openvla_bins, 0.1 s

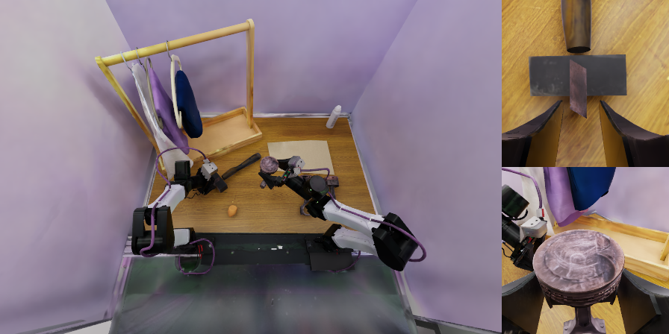R 64 0 818, -79 -60 11, 59 -71 39, 71. L -190 80 1011, 61 -10 78, 62 67 -40, 40. Camera 976, 0 -49 -87

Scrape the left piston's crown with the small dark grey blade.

128 128 128 128 128 128 90 131 129 119 126 124 126 129
